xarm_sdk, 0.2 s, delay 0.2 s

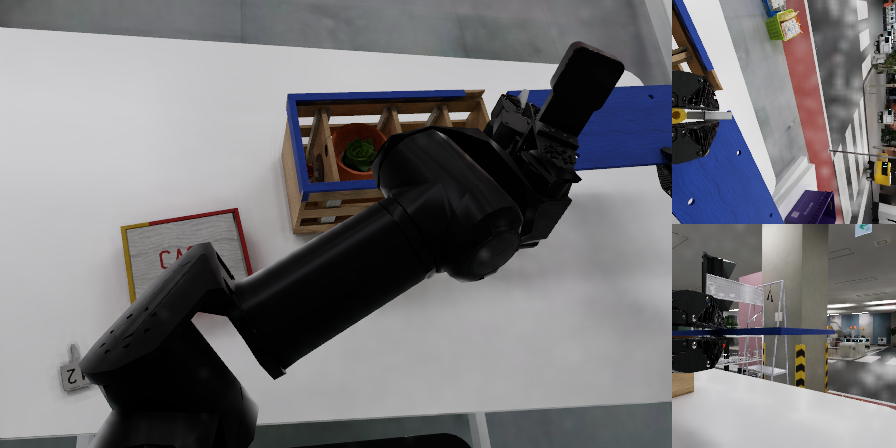R 535 -414 138, 88 48 0, 1 -2 -100, 6. L 571 -167 198, 78 -42 -46, -47 -88 0, 8. Camera 151 209 735, 43 -20 -88, -10 -98 17
right.set_servo_cartesian([535.1, -413.9, 138.3, -90.2, -1.1, -61.3])
right.set_gripper_position(59)
left.set_servo_cartesian([571.5, -167.1, 198.1, -179.8, -62.7, -28.5])
left.set_gripper_position(73)

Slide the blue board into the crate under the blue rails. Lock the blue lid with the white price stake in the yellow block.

right.set_servo_cartesian([533.2, -400.0, 136.7, -90.3, -1.1, -61.3])
right.set_gripper_position(0)
left.set_servo_cartesian([571.4, -167.1, 198.0, -179.8, -62.8, -28.4])
left.set_gripper_position(0)
